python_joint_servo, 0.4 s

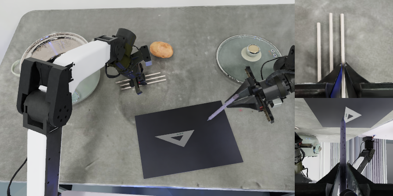R joints -2 117 86 -87 -61 58, 316 -160 138, -21 88 -42, -97 -23 1, 9. L joints -18 131 101 -44 18 53, 459 98 13, 11 -40 -91, -96 -29 1, 3. Camera -3 6 720, 49 9 -87, 7 -100 -7
right.servo_j([-0.030, 2.037, 1.500, -1.516, -1.059, 1.005])
right.gripper.move(0.009)
left.servo_j([-0.314, 2.295, 1.761, -0.762, 0.321, 0.930])
left.gripper.move(0.003)

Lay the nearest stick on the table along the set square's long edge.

right.gripper.move(0.000)
left.servo_j([-0.370, 2.179, 1.675, -0.777, 0.307, 0.881])
left.gripper.move(0.000)
